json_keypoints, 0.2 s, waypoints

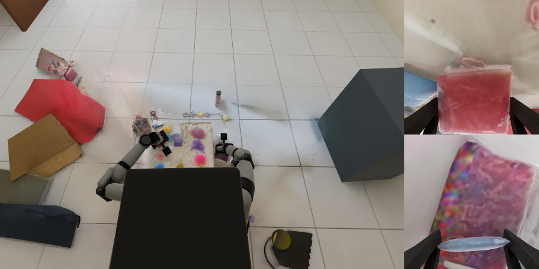R 520 -174 94, 40 -1 -92, -4 -100 -1, 56. L 508 235 249, 33 16 -93, -58 81 -7, 60. Camera -154 -15 1420, 52 -1 -85, -1 -100 1
{"right": {"points": [472.0, -172.6, 204.4, 521.7, -136.1, 94.7, 518.3, -211.8, 94.2]}, "left": {"points": [468.3, 215.6, 360.5, 484.4, 267.3, 246.2, 531.2, 202.3, 251.5]}}

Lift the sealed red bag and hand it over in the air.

{"right": {"points": [472.1, -174.2, 203.8, 522.5, -128.5, 94.6, 518.4, -221.1, 93.3]}, "left": {"points": [468.3, 215.2, 360.0, 490.1, 259.7, 246.5, 525.7, 209.9, 250.4]}}
